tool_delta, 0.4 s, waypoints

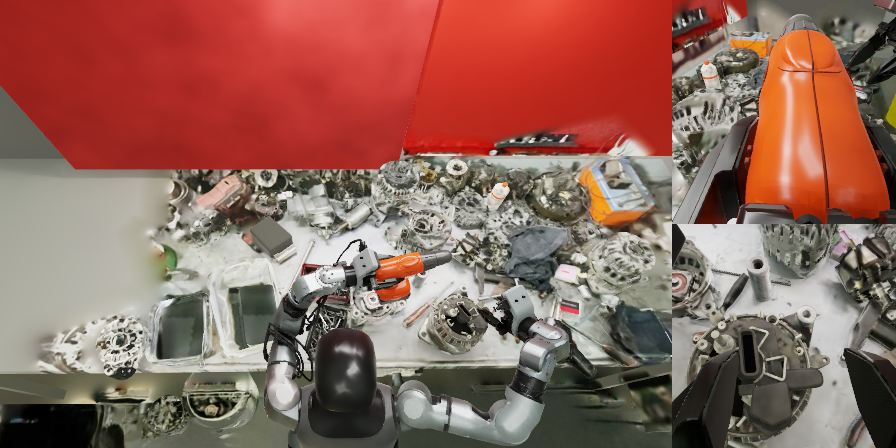R 401 872 307, -34 64 69, 90 1 43, 57. L 161 806 371, 97 12 21, 21 2 -98, 50. Camera 1098, 2 85 52, 100 -2 0

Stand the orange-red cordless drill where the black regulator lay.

R500500500500500500501 L491587478470501500458
